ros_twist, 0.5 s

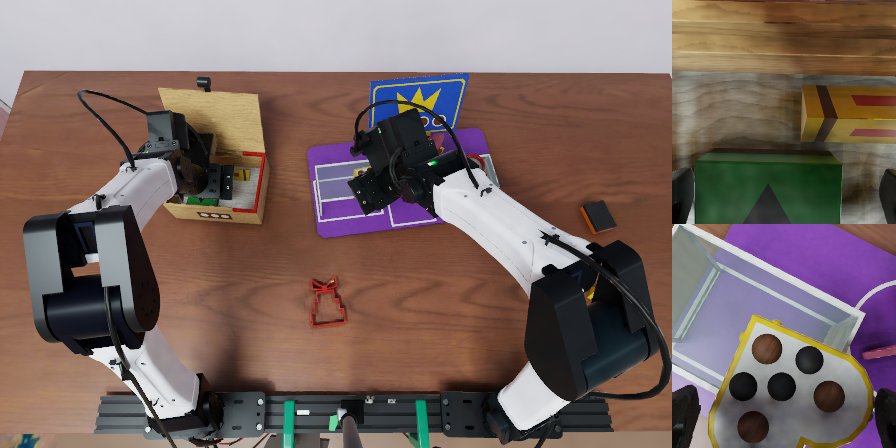R 409 -41 112, 41 29 -87, 57 -82 0, 84. L 438 295 40, 38 -3 -93, -7 -100 1, 88. Camera 67 36 793, 35 -1 -94, 0 -100 1

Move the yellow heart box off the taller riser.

right_twist: {linear: {x: 0.001, y: -0.001, z: 0.000}, angular: {x: -0.01, y: 0.00, z: -0.01}}
right_gripper: {position: 0.028}
left_twist: {linear: {x: -0.003, y: 0.001, z: -0.002}, angular: {x: 0.01, y: 0.01, z: -0.02}}
left_gripper: {position: 0.025}
